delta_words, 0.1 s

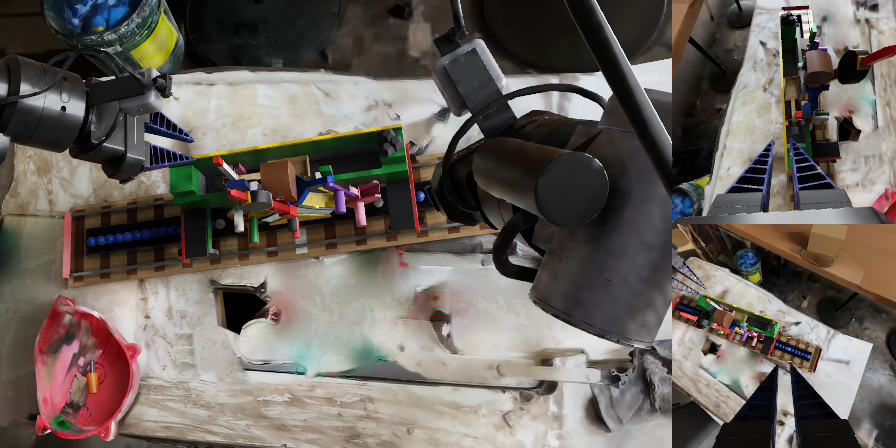R 32 578 224, -27 82 50, 88 0 47, 19. L -312 712 310, 57 82 6, 9 1 -100, 25. Camera 855, -16 95 27, 99 17 0

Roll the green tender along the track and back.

R right 0 tipaway 0 open 1 L right 1 down 3 near 2 tipaway 0 close 1
